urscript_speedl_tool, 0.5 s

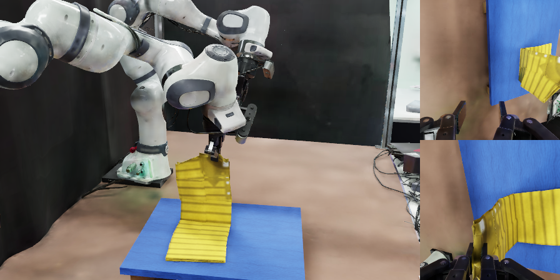R 16 446 1209, -2 88 47, -31 44 -84, 12. L 90 383 1517, -24 87 -42, -17 -47 -87, 46. Camera 765, 0 31 95, 100 0 0

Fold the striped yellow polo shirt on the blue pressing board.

speedl(in_tool([0.062, 0.212, 0.047, 0.37, -0.11, 0.00]), a=5) # right
rq_move(254) # right
speedl(in_tool([-0.001, -0.001, 0.000, 0.00, 0.00, 0.00]), a=5) # left
rq_move(119) # left
